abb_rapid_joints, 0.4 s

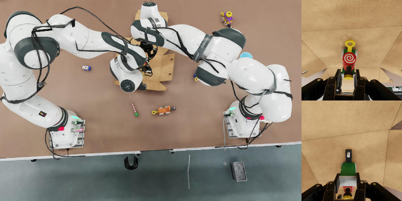R joints 80 51 -40 -87 53 109 40, 370 29 62, -33 11 -94, -30 -95 0, 38. L joints -32 24 -33 -134 106 138 41, 321 46 76, 67 -20 -71, 29 96 1, 37. Camera -255 16 1139, 31 0 -95, -6 -100 -1
T_ROB_R: MoveAbsJ [79.9,50.6,-39.8,-87.2,53.0,109.4,40.1], vmax, fine, tool0;
T_ROB_R: g_MoveTo 37.8;
T_ROB_L: MoveAbsJ [-32.3,24.0,-33.0,-133.9,106.3,137.7,41.0], vmax, fine, tool0;
T_ROB_L: g_MoveTo 36.6;

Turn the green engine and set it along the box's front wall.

T_ROB_R: g_MoveTo 0.0;
T_ROB_L: MoveAbsJ [-32.2,20.5,-34.1,-136.0,104.1,138.1,41.8], vmax, fine, tool0;
T_ROB_L: g_MoveTo 36.4;
